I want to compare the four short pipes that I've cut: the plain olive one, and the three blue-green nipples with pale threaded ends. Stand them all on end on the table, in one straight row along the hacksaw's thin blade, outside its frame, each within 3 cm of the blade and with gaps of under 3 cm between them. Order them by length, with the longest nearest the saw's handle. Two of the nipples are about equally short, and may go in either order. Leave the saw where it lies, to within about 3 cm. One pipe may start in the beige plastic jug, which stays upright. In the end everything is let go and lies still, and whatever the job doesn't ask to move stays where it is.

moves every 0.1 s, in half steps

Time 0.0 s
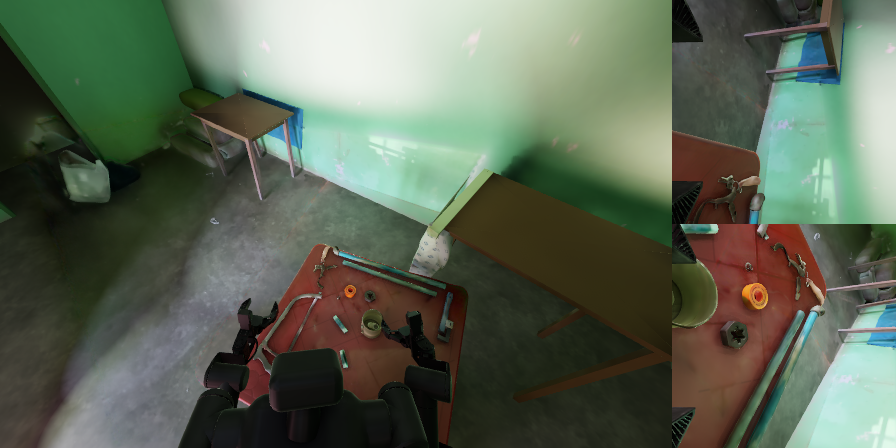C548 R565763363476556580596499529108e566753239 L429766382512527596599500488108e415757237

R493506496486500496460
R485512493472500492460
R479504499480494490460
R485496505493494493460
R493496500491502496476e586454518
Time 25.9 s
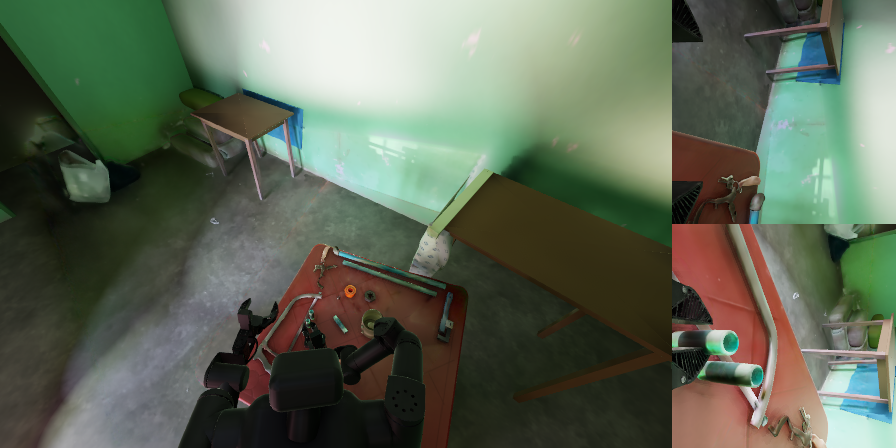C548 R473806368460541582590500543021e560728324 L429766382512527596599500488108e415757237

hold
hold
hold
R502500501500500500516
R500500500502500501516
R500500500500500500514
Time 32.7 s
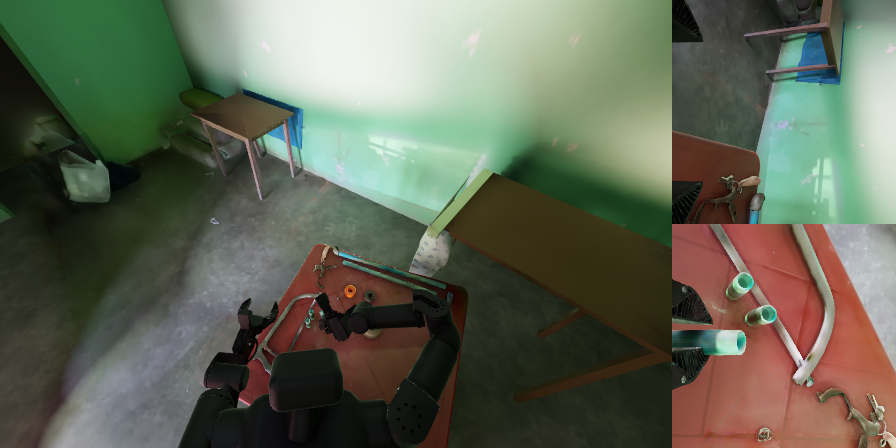C548 R492790366473585545585499553021e583698326 L429766382512527596599500488108e415757237

R454498468526502519490
R454504468526504519490e502572478
R454508468527504517490e494580477
R454512468526504519490
R453512470526502519490
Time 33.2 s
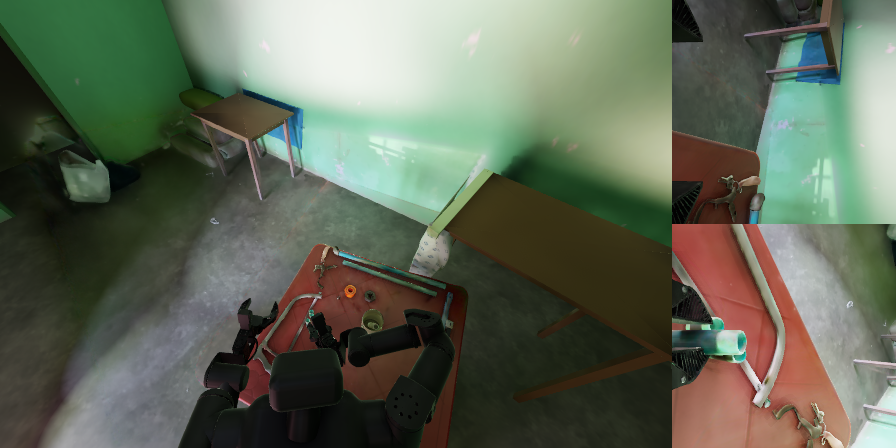C548 R480788363462562568587499549021e582715321 L429766382512527596599500488108e415757237

R461520472527502517490
R462520478528502516490
R468526479528502516490
R470524483528502516490
R486524484513502509490
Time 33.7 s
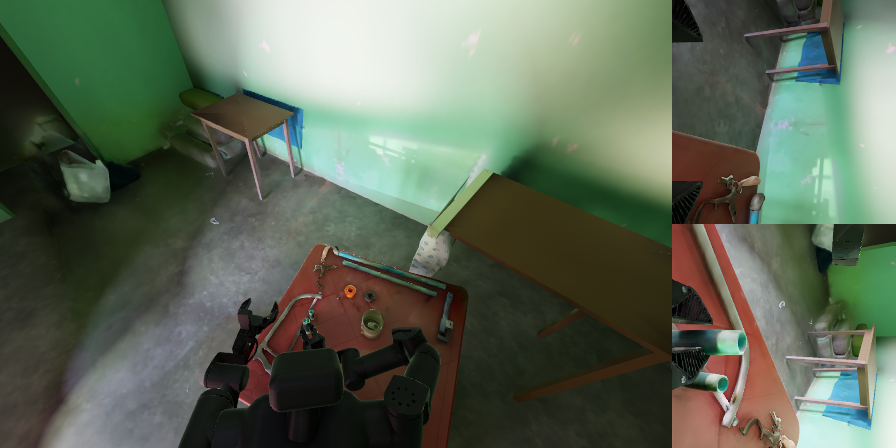C548 R472791360457536583589500546021e574731315 L429766382512527596599500488108e415757237

R486522489513502509490e481548466
R484512499524504511490e474554459
R488520492516502508490
R491516496510502507490
R493512503508502505490
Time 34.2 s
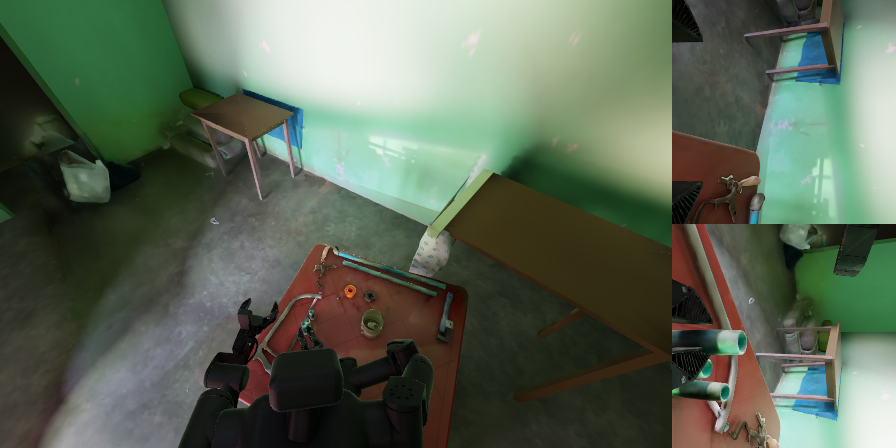C548 R470794360457520588590500544021e569741308 L429766382512527596599500488108e415757237

R492512502508500505490
R492512502509500504490
R492512502508500503490
R493508500
R496502500
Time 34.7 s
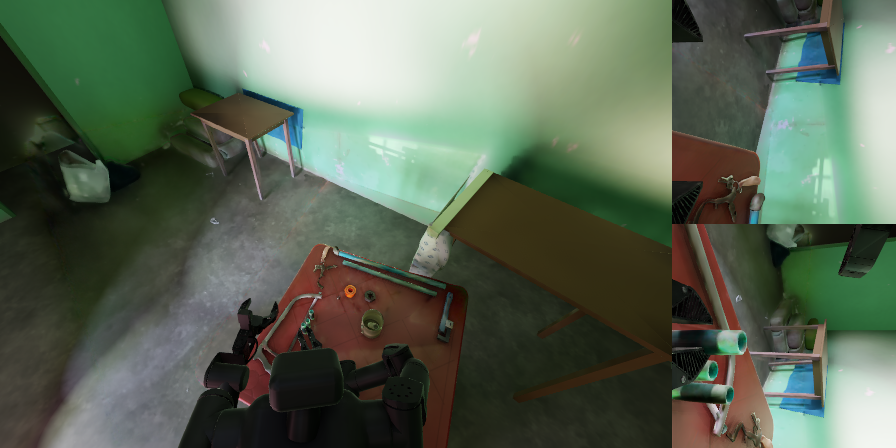C548 R469796360457514589590500543021e565744306 L429766382512527596599500488108e415757237

R494498498
R494496498
R494498498
R495498497
R497498498
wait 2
R499502497502500501490
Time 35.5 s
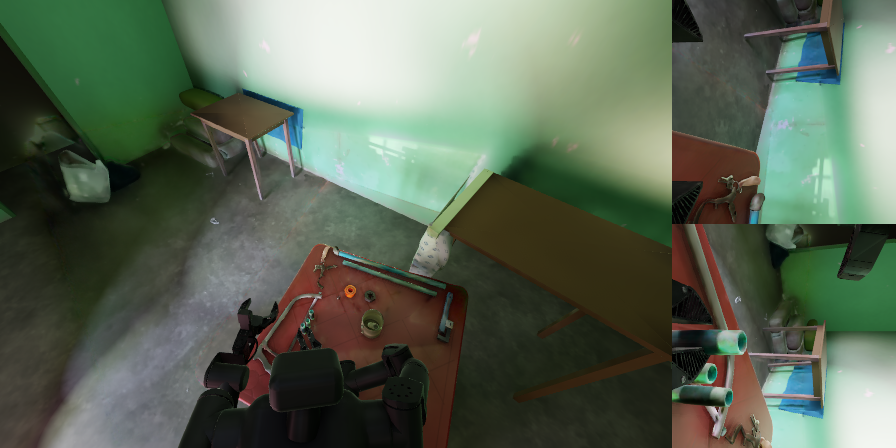C548 R468796360456514589590500544021e565744306 L429766382512527596599500488108e415757237

R502506494
R503512495
R504514498
R501510498
R500510500
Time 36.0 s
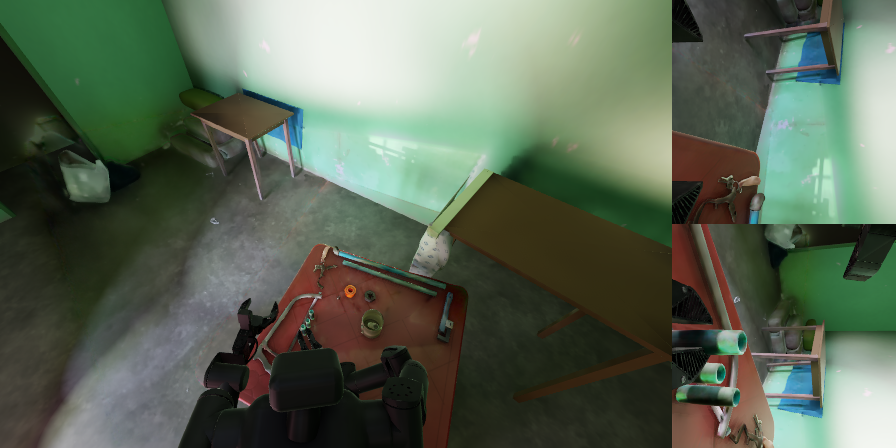C548 R469798359457513589590500544021e564746304 L429766382512527596599500488108e415757237

R500512500
R500510500
R500510500
R500512500
R503512499
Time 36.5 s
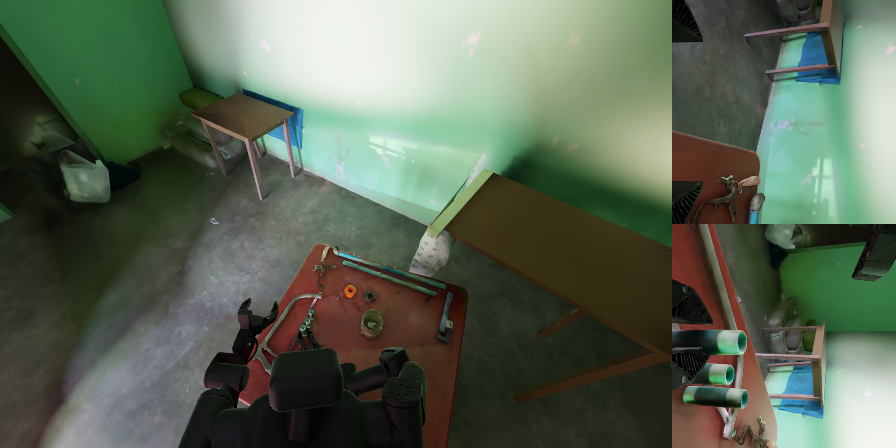C548 R469801359457513589590500544021e563747303 L429766382512527596599500488108e415757237

R501510498
R500512500
R500500500
R500500500500500500490
hold
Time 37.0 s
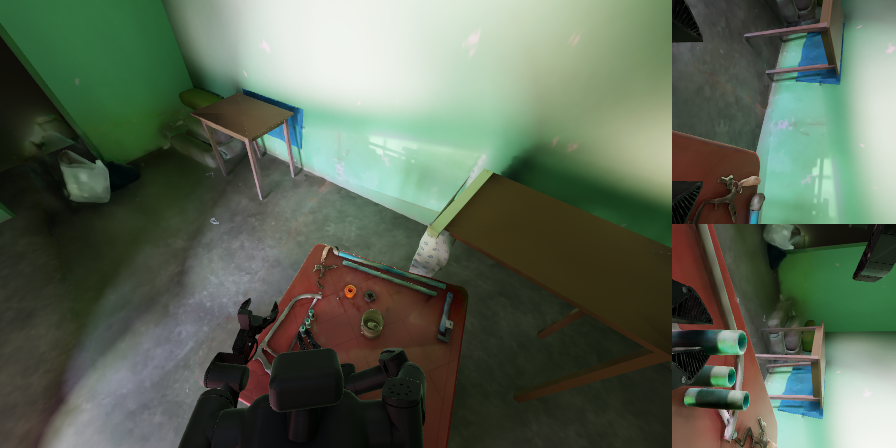C548 R468801359456512589590501544021e562747303 L429766382512527596599500488108e415757237

R502502501
hold
hold
R500502500500500500517
R500502500500500500517
R500500500500500500514
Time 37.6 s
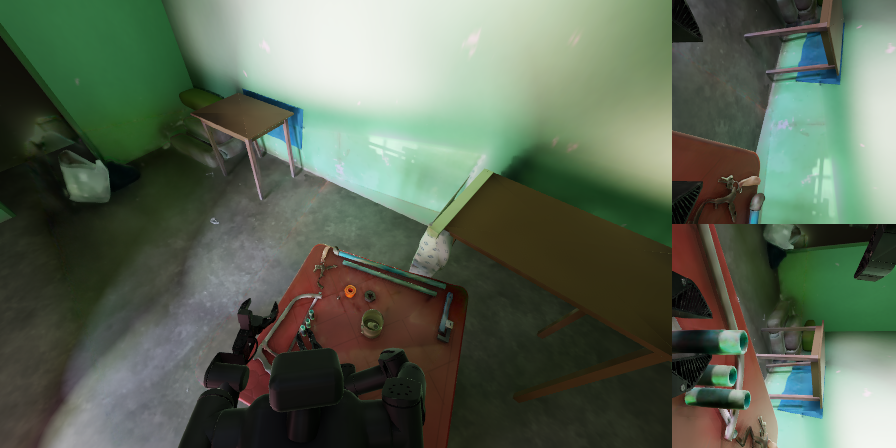C548 R468801359456512589590500544033e562747303 L429766382512527596599500488108e415757237

R500500500500500500506
hold
hold
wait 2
R510488488
R517478473
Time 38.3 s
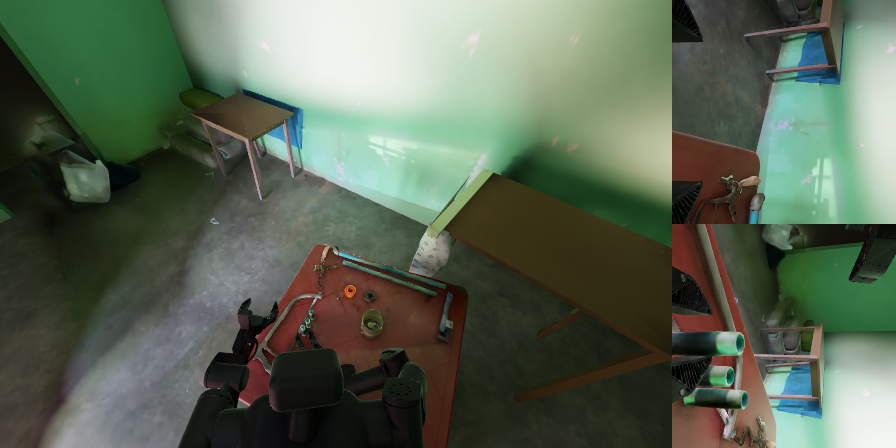C548 R469799357456512589590501544037e565746303 L429766382512527596599500488108e415757237

R537466469485500493500
R546458470474502485500
R557446482471502486500e593436515
R560446489468502487500e592432505
R569452500473504487500
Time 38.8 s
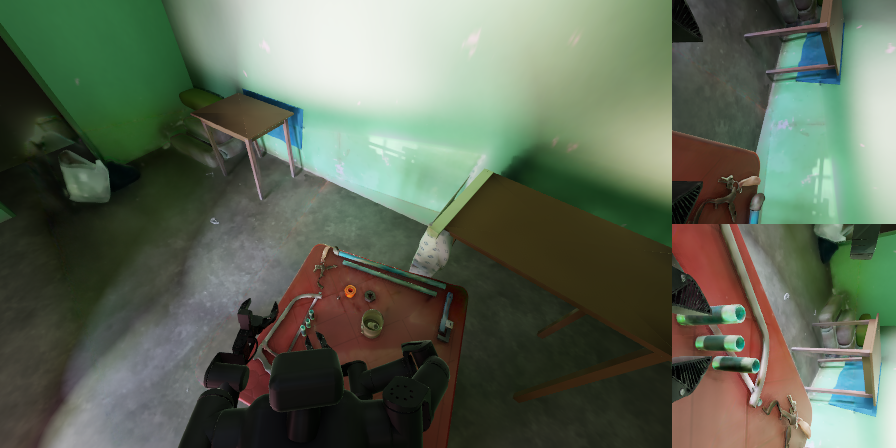C548 R482791351461540583591500542037e584733306 L429766382512527596599500488108e415757237

R565450506479504491500
R562462507482504491500
R563466510482502491526
R568468513484502492526
R573466516487506491519e560440463
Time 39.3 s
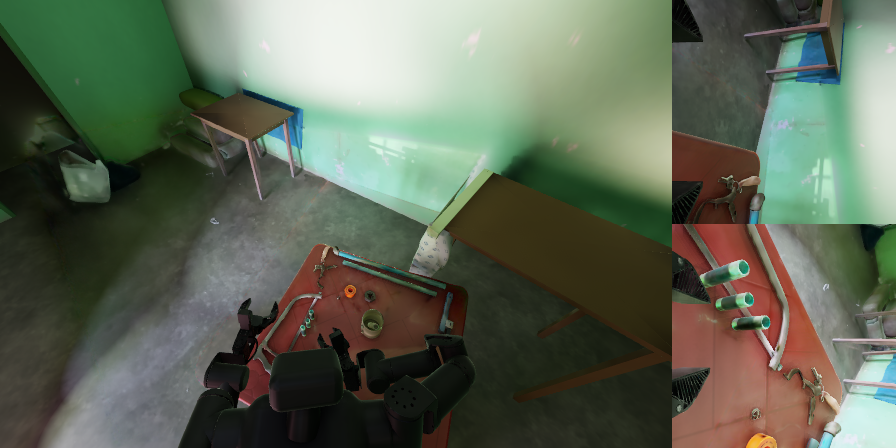C548 R499783352467558575592500540058e599716304 L429766382512527596599500488108e415757237

R546478510492504495507e536468471
R543482511492504497500
R562486507485504493500
R576476518487506491500
R545480515495504497500
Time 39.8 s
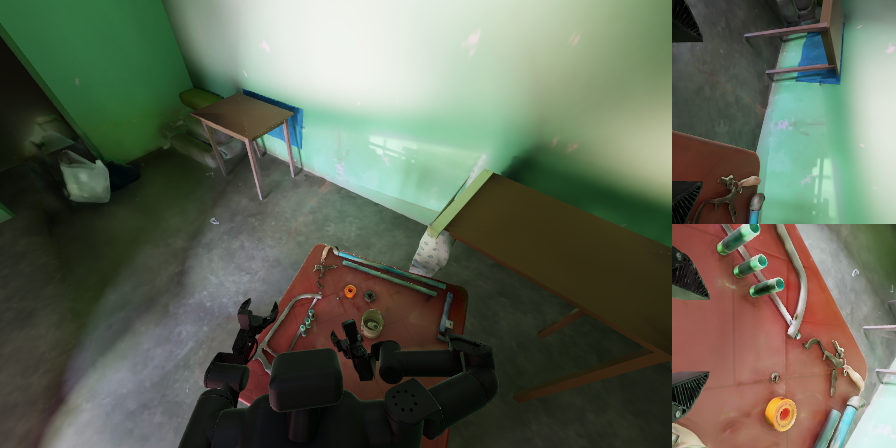C548 R512780353472567569593500537062e608705295 L429766382512527596599500488108e415757237

R545484515495504497500
R560490510487504494500
R577482521488506492500
R547484516495504497500
R549488517495506497500
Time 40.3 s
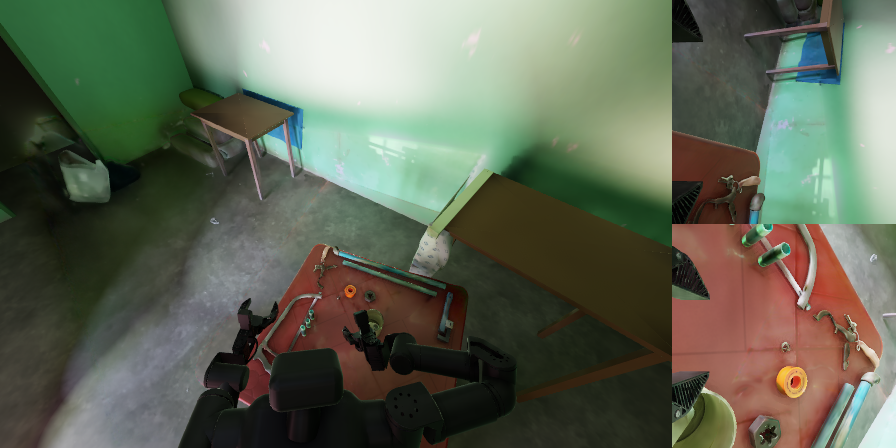C548 R525778355477575562594500535062e613696287 L429766382512527596599500488108e415757237

R562494511488506497500
R579490522489508495500
R550490518496506495500
R543494518496506495500
R543502511491506496500
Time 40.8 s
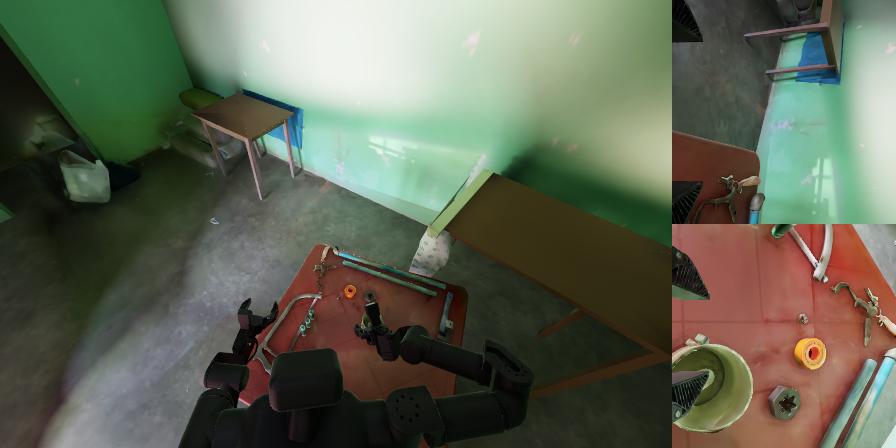C548 R538778358482581556595500531062e616691281 L429766382512527596599500488108e415757237

R549498517492508497500
R537498512492508497500
R531498511495506497500
R518498509
R515504507498504499500
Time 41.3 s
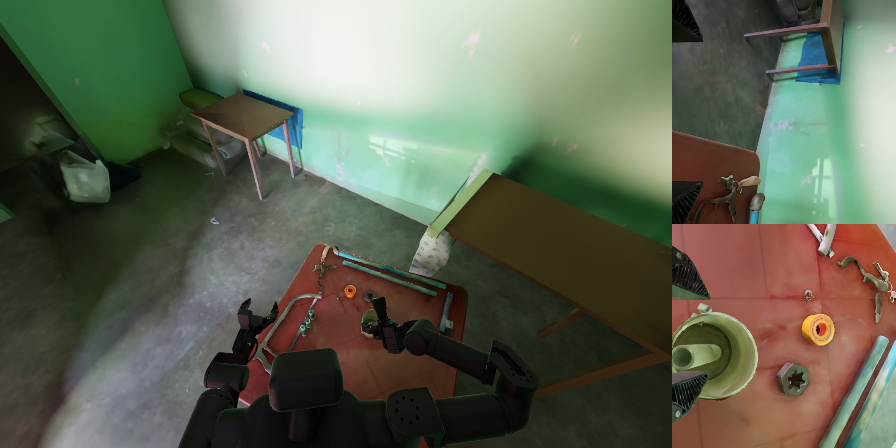C548 R545778360485584553596500527062e616690280 L429766382512527596599500488108e415757237

R515506507496506500500
R513508506496506500500
R510506507497504498500
R508506505497504498500
R507506507498504499500
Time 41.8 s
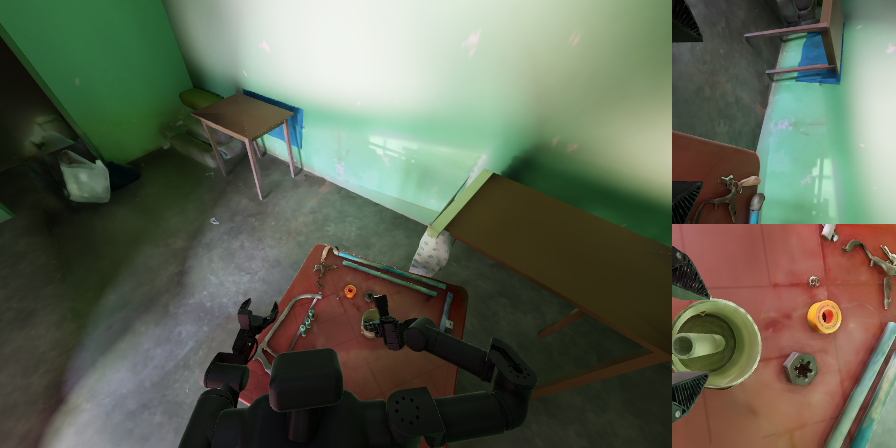C548 R548780361489586550597499523062e616690282 L429766382512527596599500488108e415757237

R507504507497504501500
R505502503
hold
hold
hold
hold
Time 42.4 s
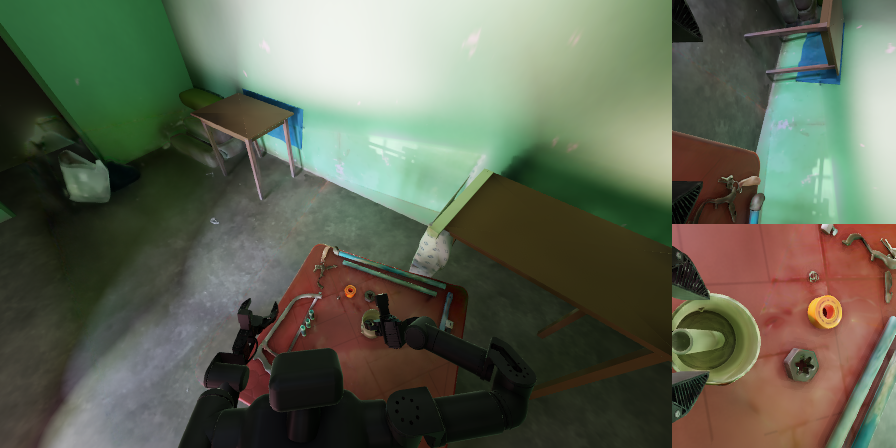C548 R549780362489586549598500521062e615691282 L429766382512527596599500488108e415757237

R499512494500498500472
R500526488501496498472
R501540487498498499479
R499544490497500501493
R502542494
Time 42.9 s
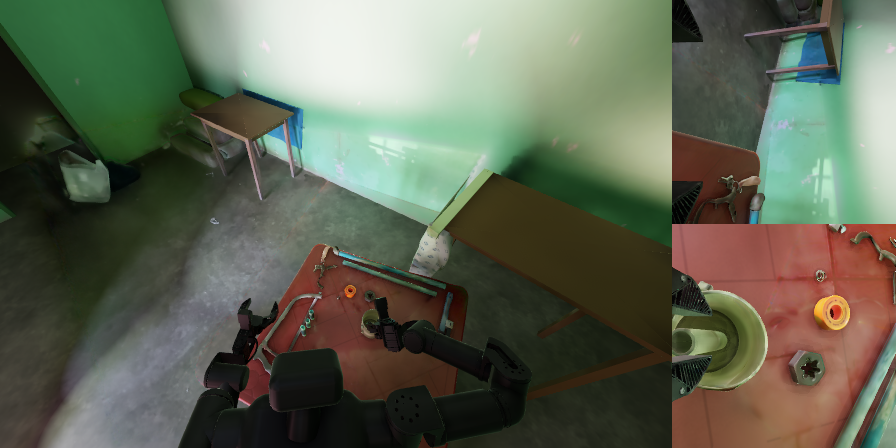C548 R549787361489586550597500523035e615692283 L429766382512527596599500488108e415757237

R503540492
R502526494498500499466
R501514491497500498466
R503508492498500499476
R503506492497500501476
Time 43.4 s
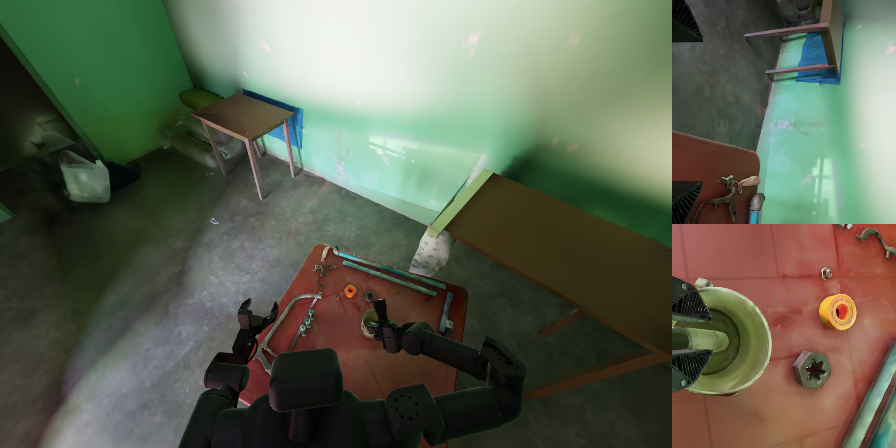C548 R548790362489586550597499523025e615693285 L429766382512527596599500488108e415757237

R503506492497500501476
R503486492
R503466492
R502440504
R501426513
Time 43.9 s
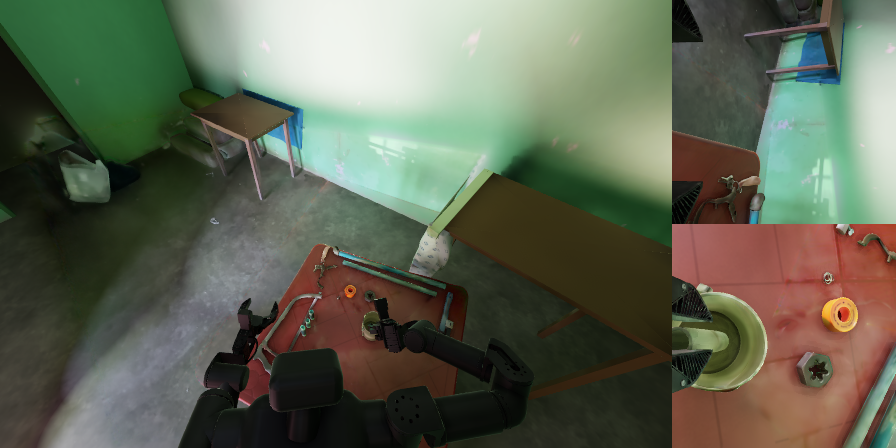C548 R549783359489587547597500523025e615691282 L429766382512527596599500488108e415757237

R501420513
R500420512
R494412513
R488404511
R464426508499506497490
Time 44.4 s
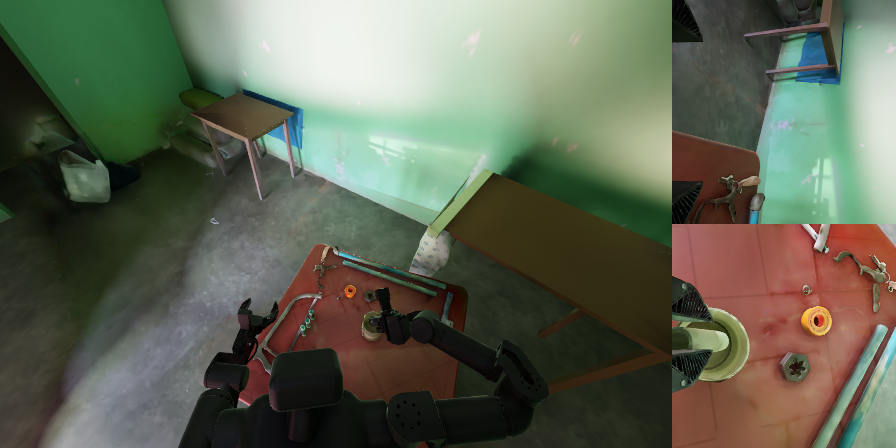C548 R547764359490588547598500521025e616687281 L429766382512527596599500488108e415757237

R445452505495510497490
R425464499491508499490
R426476500493508500490
R422488499494506501490e464530577
R424496496493508500490e458534575
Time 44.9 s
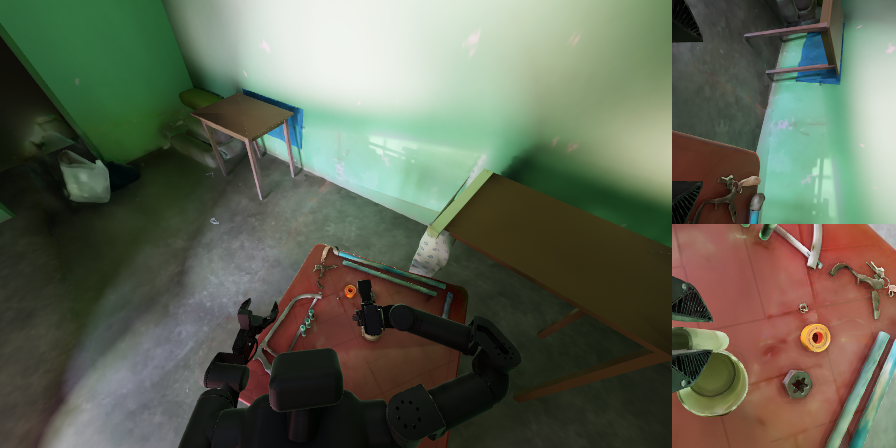C548 R530758358496591540599499512025e609691299 L429766382512527596599500488108e415757237

R448502495494504501490
R450502496497502501490
R441506495494506501490
R424510489492506502490
R453506496496504500490
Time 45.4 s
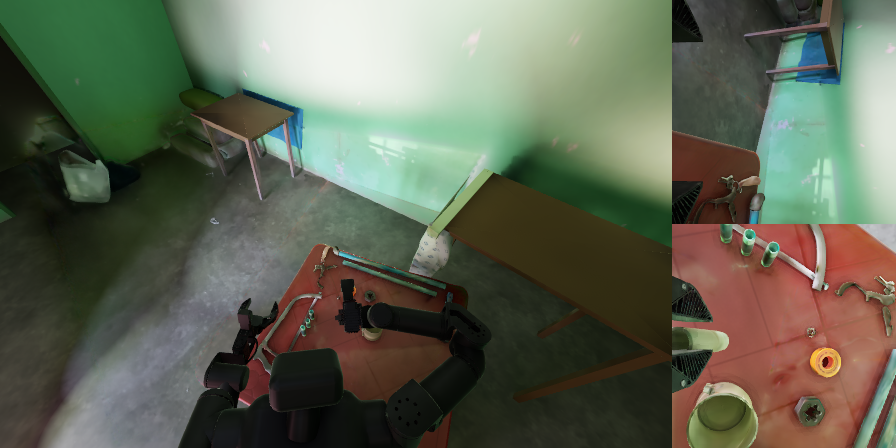C548 R516760356498593535600499507025e598696313 L429766382512527596599500488108e415757237

R451508495496502500490e462490544
R441514495496506500490e449486553
R428512494496504500490
R457506496
R456510498497504501490
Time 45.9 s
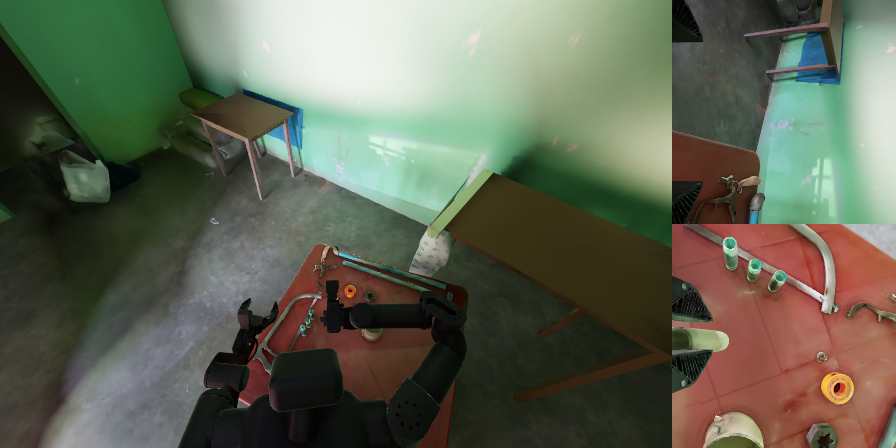C548 R503763355500595531600499503025e587695324 L429766382512527596599500488108e415757237

R443518496494508501490e441488540
R428522489493504500490e426484548
R460508500
R458514499497504501490
R444522497494508501490e438492529
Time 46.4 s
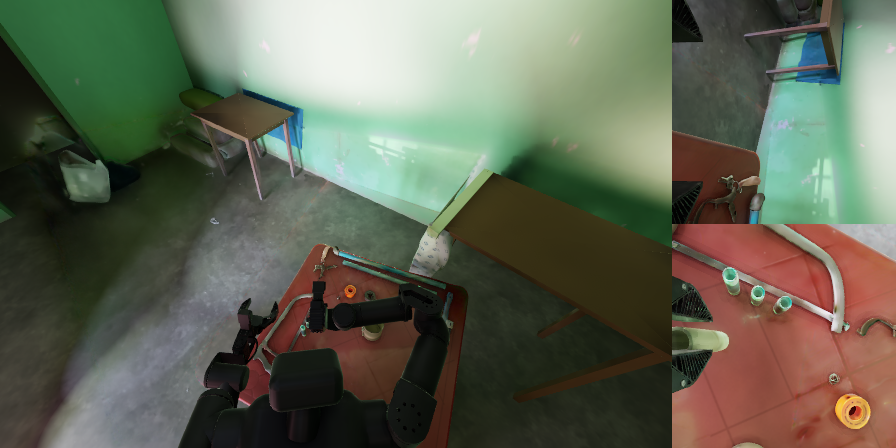C548 R489768353501597526600500498025e573695332 L429766382512527596599500488108e415757237

R433530490493506500490e424488532
R461514501
R462520499496504500490
R449530498493508500490e440496516
R434538491492508502490e427500517
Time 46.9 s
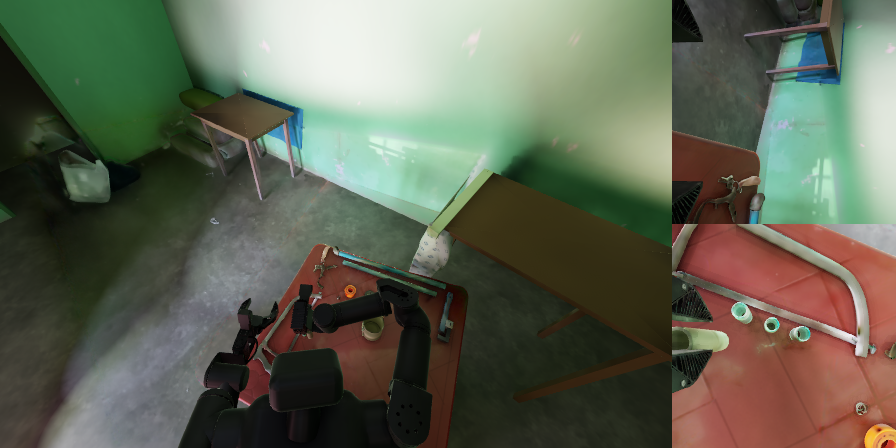C548 R476775351502598519600499493025e558694337 L429766382512527596599500488108e415757237

R464520501
R474524500497506501490
R471532498493508500490
R468534494492508502490
R475526498493506503490
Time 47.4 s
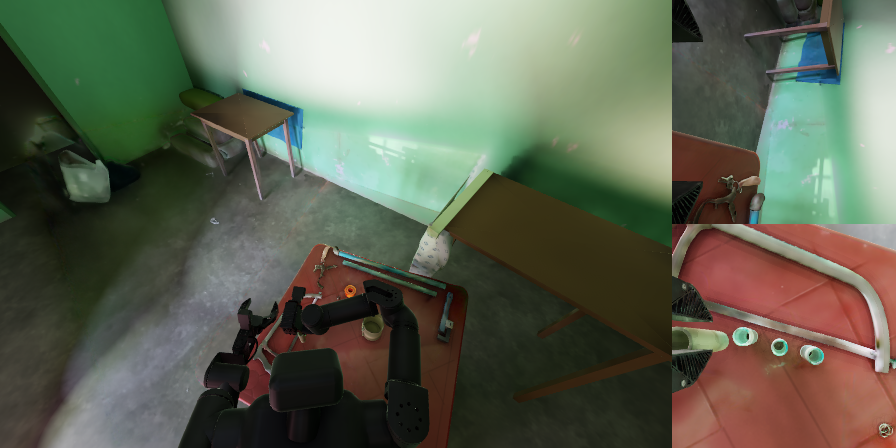C548 R469783350503599514599499487025e549698338 L429766382512527596599500488108e415757237

R479520499496504502490
R483516501497504501490
R490514501
R494512501499504502490
R494512501
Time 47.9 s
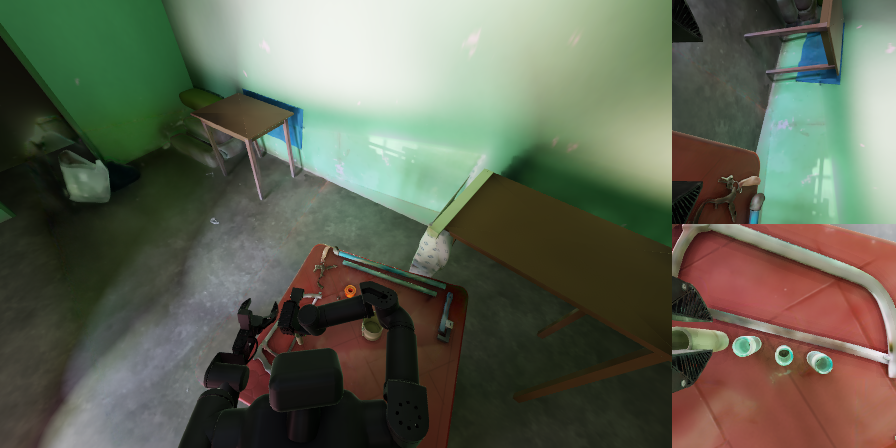C548 R467786350503599512599499485025e546701338 L429766382512527596599500488108e415757237

R494512501497502501490
R494512501
R494512501
R496506500
R497502501
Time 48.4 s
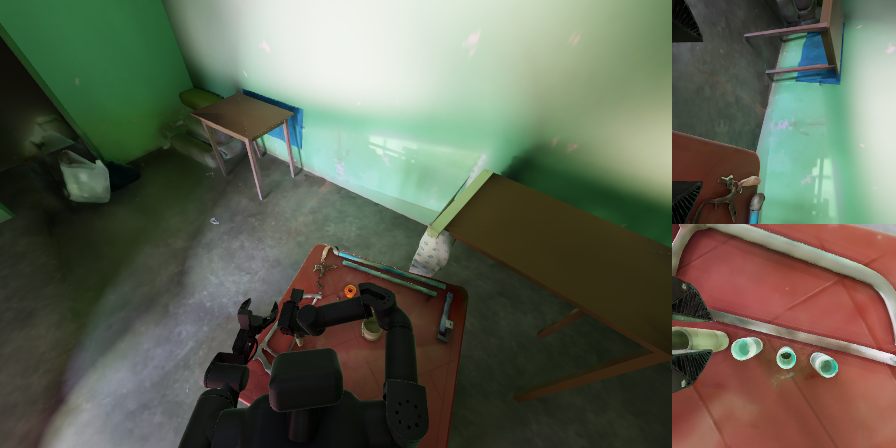C548 R466789350503599510599499484025e545702338 L429766382512527596599500488108e415757237

R496498502
R496498502
R496498502
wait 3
R500502504499502502490
R501502510
R503504509496500502490
R505504510
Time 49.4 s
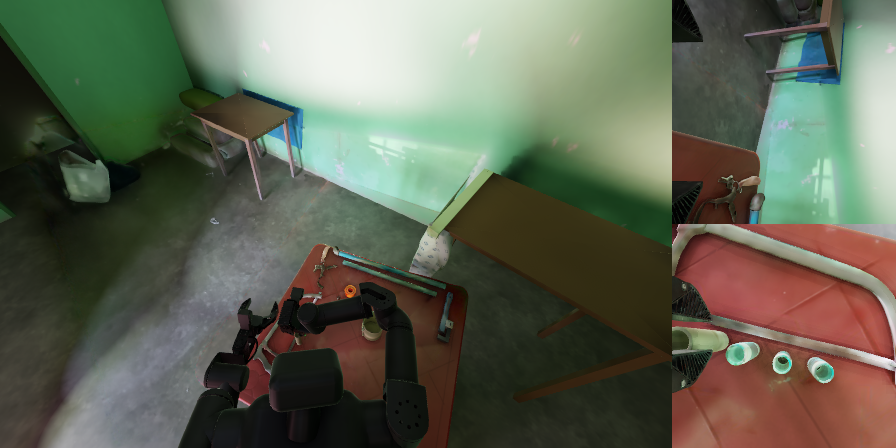C548 R465789352501600509599500484025e545702337 L429766382512527596599500488108e415757237

R506508509
R503512502
R503510499
R504512498e502516497
R501514498e500518496
